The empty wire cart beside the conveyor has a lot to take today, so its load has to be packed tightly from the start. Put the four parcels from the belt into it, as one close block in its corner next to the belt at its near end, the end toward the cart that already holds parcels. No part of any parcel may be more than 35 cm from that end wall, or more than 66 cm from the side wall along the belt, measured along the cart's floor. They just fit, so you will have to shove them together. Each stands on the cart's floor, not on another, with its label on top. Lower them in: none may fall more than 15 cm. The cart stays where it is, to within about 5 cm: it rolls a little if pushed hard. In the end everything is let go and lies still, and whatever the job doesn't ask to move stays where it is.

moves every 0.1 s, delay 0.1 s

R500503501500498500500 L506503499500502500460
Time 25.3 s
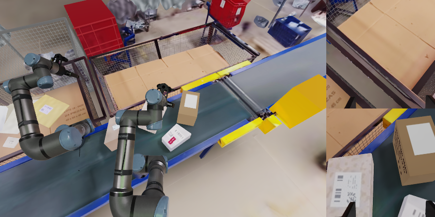C558 R506704389517587546594500465087 L335704451516587547594501465087

R500506502499496500500 L511505498499504500460
R500514505498489501500 L528514494498511500460
R500521508497484501500 L542521491497516500490
R500532512495476502500 L563532487496525500460
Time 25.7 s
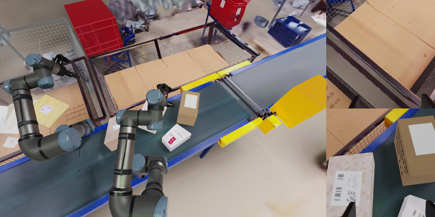C558 R506705389515587546595500469087 L338705450518587545592501462072

R499541514494469502500 L580540483495531500460
R500548516493464501500 L594546480494536500460
R500553518492461501500 L603550478493540501460
R500555519492459500500 L608552476493542501460
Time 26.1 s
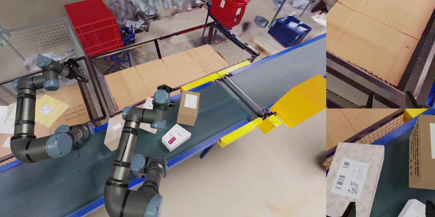C558 R505713392505589544599500488087 L353712448526589538583499444044

R500556519491458500500 L611553475493543502468
R500557519491457499500 L612554474493543503483
R500557519491457499500 L612555474493543504492
R501556519491457498500 L612555474493543505494
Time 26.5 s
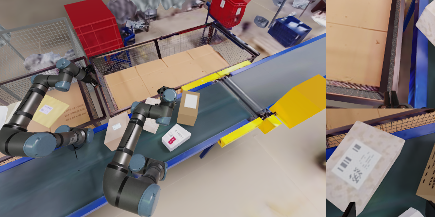C558 R505728397490593535596501527087 L382726442537591519555496417004

R501556519491457497500 L612554474494543505500
R501556518491457496500 L612554474495543506500
R501556518491456495500 L612554474496543506500
R501555518492457494500 L611554475496542506500
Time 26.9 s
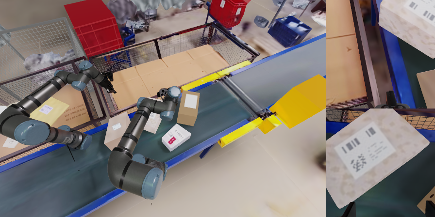C558 R505742401482596523581502559087 L409739437536593501522492403000

R501555519493457493500 L610554476497542506500
R501550517494461493500 L599549478497538506500
R501545516495465494500 L589545480498534506500
R501534513496473495500 L569535484499526505500
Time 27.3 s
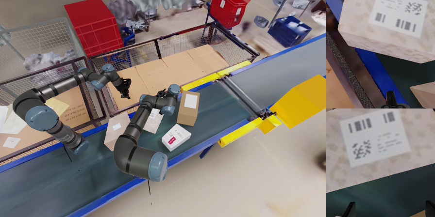C558 R506753405481598511558502581087 L432750432530594488492490401000

R501526510497480496500 L552527488499520504500
R501516507499487497500 L533517492500513502500
R501509504499492498500 L520510496500507501500
R500505503500496499500 L510505498500504501500
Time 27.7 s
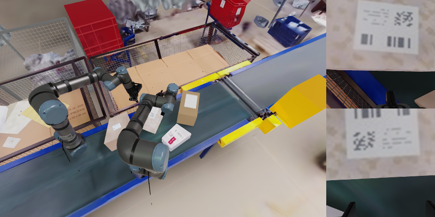C558 R506762408483599504539503592087 L449759429523595481471488405000

R500502501 L505503499
L502501500
hold
hold
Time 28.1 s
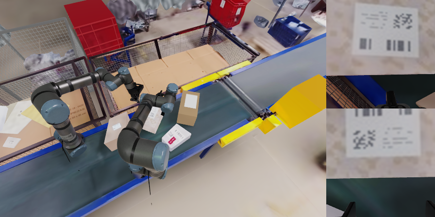C558 R506762408484599503537503593087 L451760428522596480469487406000

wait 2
R499506501 L501506499
R498511501 L501511499
R496524500 L502524497501500499500
R494536500 L502536496
R492544500 L502544495
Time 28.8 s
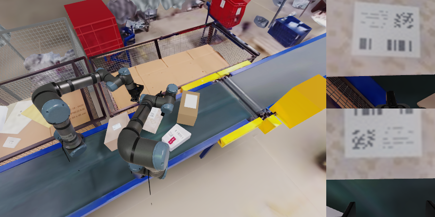C558 R506764408484599503536503593087 L451761428522596480468488406000

R492548500 L502549495
R493548500 L503548496
R494546501 L503547496
R494540501 L504541497
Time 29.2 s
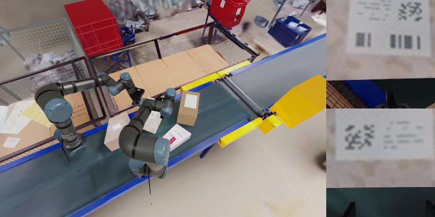C558 R504776408484599503536503593087 L452773427522596481468489406000

R493534502 L506535497
R491524503 L508525496
R490516503 L509516496
R490507504 L509508495
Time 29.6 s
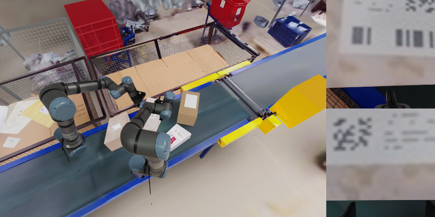C558 R502784409484599503536503593087 L453781426522596481468489406000

R490502504 L509501495
R492494503 L508493496
R493487503 L507486497
R494477503 L506476497
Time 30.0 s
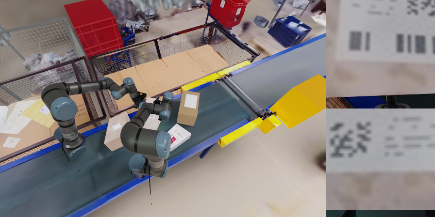C558 R500786409484599503536503593088 L455783426522596481468488406000

R495467503 L506467498
R495467503 L505466498
R496470503 L505469498
R496478503 L505477498
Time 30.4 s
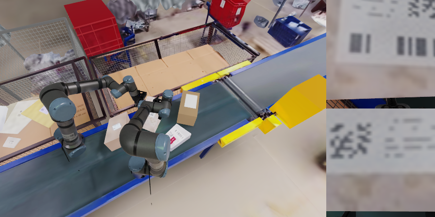C558 R500780409485599503537503593087 L455777426521596481469488406000

R496485503 L504484498
R496491503 L504489498
R496494503 L504492498
R496496503 L504494498
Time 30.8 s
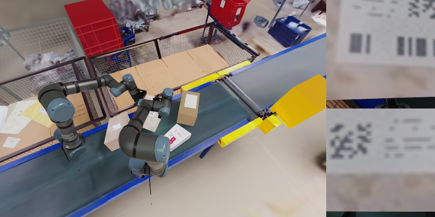C558 R500776409485599503537503593087 L455774426521596481469488406000

R496496503 L504495498
R496497503 L504495498
R496497503 L504495498
R495496506 L503495502
R494496509 L501495507501501498500
R488495518501503501500 L496494520501503498500
R482495527501505501500 L492494531501505498500
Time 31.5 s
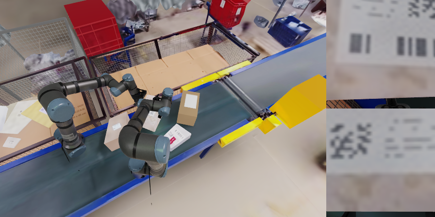C558 R500776410485599503537503593087 L455773426521596481468488406000

R472495539500508500500 L484493548500509498500
R463494550500511500500 L478494562500511499500
R453493560500513500500 L470493575500513499500
R446492567500515500500 L465493584500515499500
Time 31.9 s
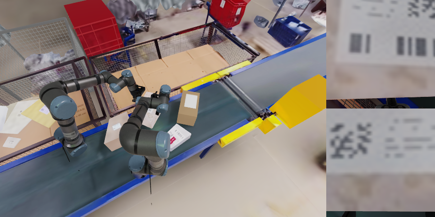C558 R494775418485599503542503591087 L451772437520596480463489408000

R440492571500516500500 L460492589500516499500
R435491574500516500500 L457492592499517499500
R433491575500516499500 L455492593499517499500
R431491576500516499500 L454493593499517499500
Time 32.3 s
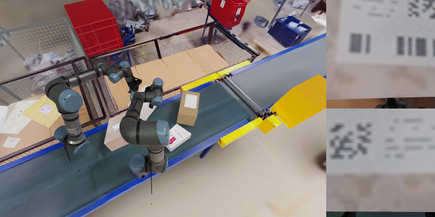C558 R482774434487599505554503584087 L441771458517596478451489414000

R430492576500516499500 L454494592499517499500
R429494575500516499500 L453496591499517499500
R427498574500516499500 L452500589499517499500
R426501573499516499500 L452504588499517499500
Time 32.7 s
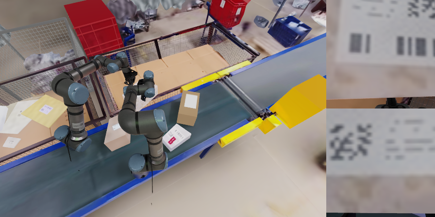C558 R468772449489599506564503577087 L430770478515596475441488420000

R426510570499516499500 L452513583499516499500
R426518567499515499500 L452521579499515499500
R429531560499514499500 L454534571499514499500
R432542555499513499500 L455545564499513499500
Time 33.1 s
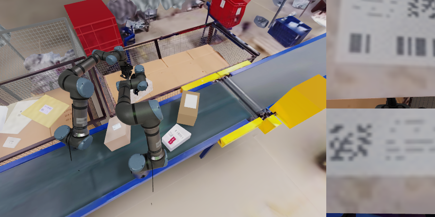C558 R449775468491599506575503567087 L416772502511596473429488430000

R437555548500512500500 L459558554499512499500
R441566543500510500500 L462569548500510500500
R446575539500509500500 L465578541500509500500
R449581535501508500500 L467585537500509500500
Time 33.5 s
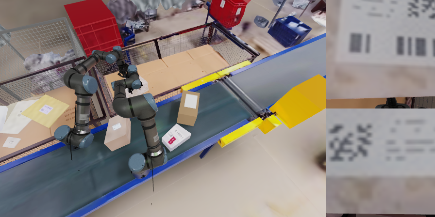C558 R436785478493600505580503559087 L406783515508596472423488437000

R451585533501508500500 L469589534499508499500
R452587532501508501500 L469592532499508499500
R453588532501507501500 L470593530499507499500
R454589531501507501500 L470594529499507500500
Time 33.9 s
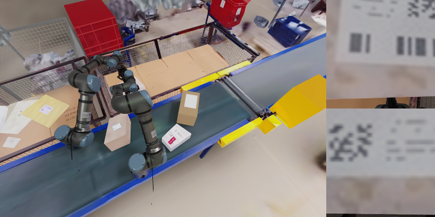C558 R424806485494600505584503553087 L398803525506596472419488443000

R455589531501506501500 L470595528499506500500
R456589530501505501500 L470596526499505500500
R458589529502503501500 L470596524499504500500
R459589528502503501500 L470596522
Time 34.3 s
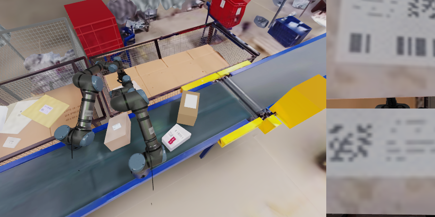C558 R413831493494600505588503548087 L389829534504596471416488448000

R463586526 L472593518
R466583523 L475590515
R471575519 L479582510
R476567516 L483575506
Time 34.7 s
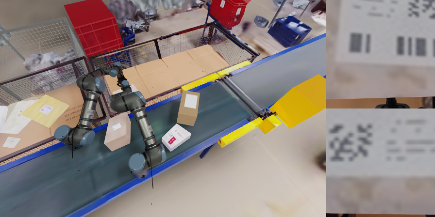C558 R404853498494600505588503547087 L381851539504596471415488449000

R481554512 L489562502
R486544509 L493551499
R489530507 L497538497
R492520506 L499528496
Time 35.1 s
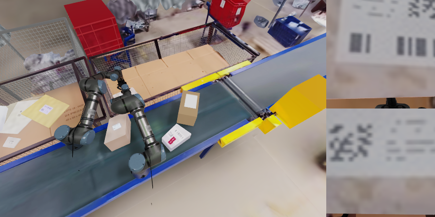C558 R401869500494600505589503546087 L378866541504596471415488449000

R493511505 L501518496
R494504505 L502512496
R495499506 L502507496
R495497506 L502505496
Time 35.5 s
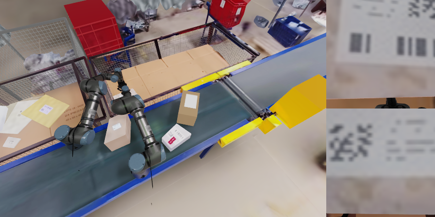C558 R400873500494600505589503546087 L377871541504596471415488449000

R495496506 L502503496
R495495506 L502503496
R495495506 L503502496
R495495505 L503502496
R496495504 L502502496499501499540
R497496503 L502502497499501499540
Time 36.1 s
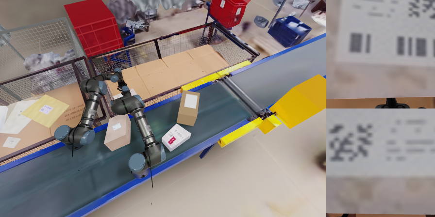C558 R400874500494600505589503546087 L377871541504596471415488449000

R498497501 L500501499499501499540
R500497498 L499500501499500499540
R502493497 L498496503499500499540
R503488496 L497493504499500500540
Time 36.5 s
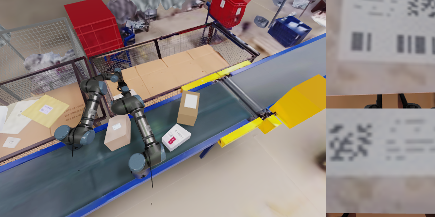C558 R400874499494600505589503546087 L377871542504596471414489450031

R509474495501499501500 L499487500500500501540
R516463494501498500500 L501482496500500502540
R527446493501497500500 L506478487501501503540
R536430495502495500500 L511474480502501504533
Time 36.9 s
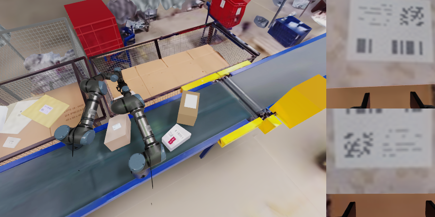C558 R401871498494600506588503547087 L376870542504595470414488450055

R545415494502494501500 L516475471503502506518
R553405494503493501500 L519476464503502507508
R558399493504491502500 L522478458504503509505
R561396492506490503500 L523481454505503510500
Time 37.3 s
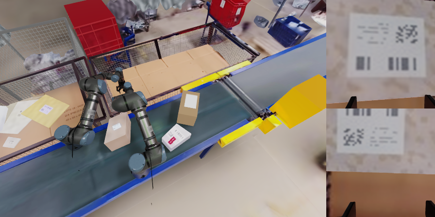C558 R411851497493599508586502551087 L380864535499596472414484451086

R563395491509489505500 L525485450507504512500
R564394490511487507500 L527488447509504514500
R565394490514486510500 L529492443511506517500
R565394490516484512500 L530496440513506519500
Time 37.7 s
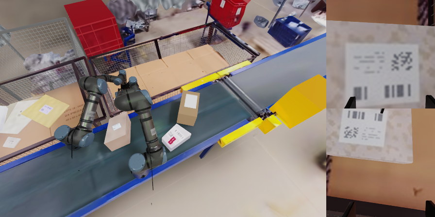C558 R426826495488598513580502559087 L386861523488596476414478453087

R564395489518483513500 L530500438515508520500
R563396489518482514500 L531502437517509521500
R557406490517483514500 L528504442517509520500
R551415491515484513500 L526504447516509519500
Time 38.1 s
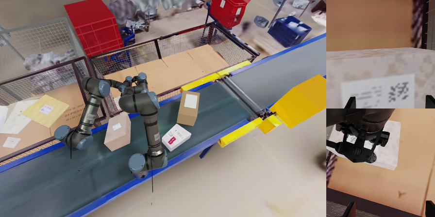C558 R442801493475594523571502570087 L394861508471595489416469456087

R539434493511488511500 L520503459513507515500
R530450494509490508500 L515502469510506512500
R519468496505494506500 L510501480507504507500
R512480497503496503500 L506500489504502504500
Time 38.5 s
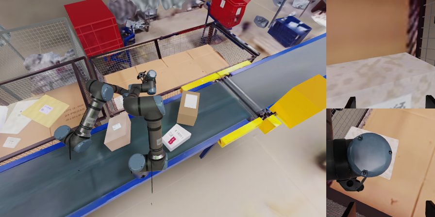C558 R452784491463588529563500578087 L399862497457590501418462458087

R506489499502498502500 L503499494502501502500
R503493500 L501499497
R502495500
R501497500
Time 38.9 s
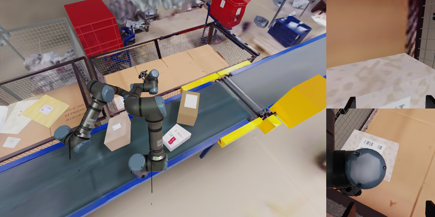C558 R454781491460587530560500580087 L400863495455589504418461458087

R501497500
R501498500
R501498500
R501498500
R501498500 L501498501
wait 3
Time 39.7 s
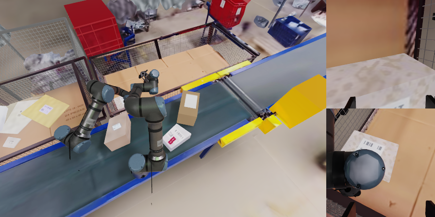C558 R454780491460587530560500580087 L400862495455589504418461458087

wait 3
L500511500
L500522500
L500551498499499502500
L499577496498499503500
L498588497498498503500
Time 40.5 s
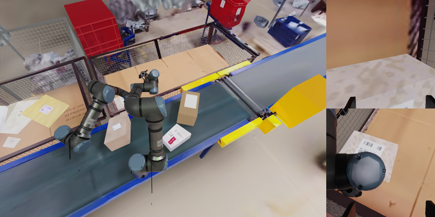C558 R454780491460586530561500580087 L400865496455589504418461458087

L496592499498498503500
L493572504
L491552509
L487532515
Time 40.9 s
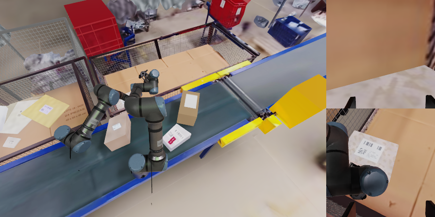C558 R454780491460586530561500580087 L400886496453588502420458457087

L484519521
L478511530
L472506539
L467504547
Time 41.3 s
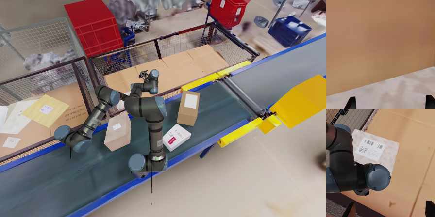C558 R454780491460586530561500580087 L398892500453588502420458457087

L464503553500501501500
L462502556
L461502558
L460502559
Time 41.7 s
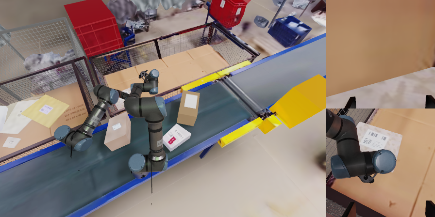C558 R454780491460586530561500580087 L389892513452588502420458457087

L460502559
L459502559
L459502559
L461502556
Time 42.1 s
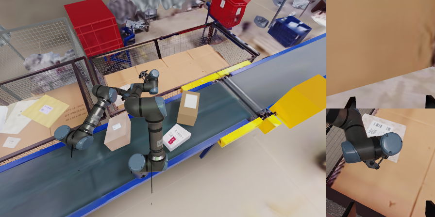C558 R454780491460586530561500580087 L380892528452588502420458457087

L463503554
L468503545499501500500
L472503538
L479503527
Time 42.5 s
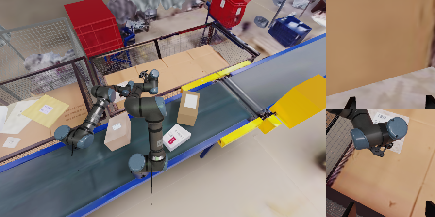C558 R454780491460587530561500580087 L372891541452588502420457458087

L484503519
L489503511
L493503506
L495503503
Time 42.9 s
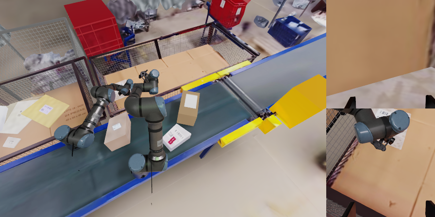C558 R454780491460587530561500580087 L368891546452588502420457458087

L496503501
L497504500
L497504499
L498504499
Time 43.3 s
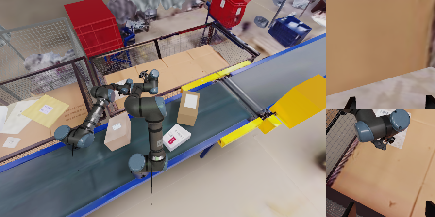C558 R454780491460587530561500580087 L367891547452588502420457459087

L498504498
L498504497500500501460
L499503496500500501460
R500497498 L500498488500499500460
R500495496499501500500 L502492480
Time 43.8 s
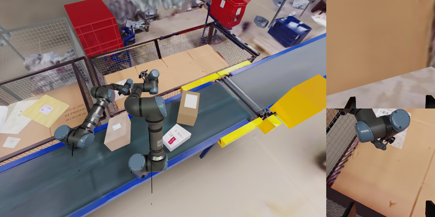C558 R454780491460587530561500580087 L367891547452588502420457458083

R501489490498502499500 L505477467500497499460
R501484485498502499500 L507464456501495498460
R502477479497503498500 L508449441501493497460
R502473474497503497500 L509437429501492496460
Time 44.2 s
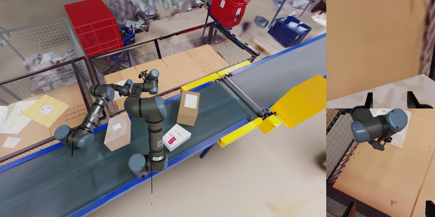C558 R454779489461587530561501579087 L368887540452588501420458457046

R502469471496504497500 L509428421501491495460
R503467468496504497500 L509423415501491495468
R503465467496504497500 L508420413501490495483
R503465466496504497500 L508419411502490495492
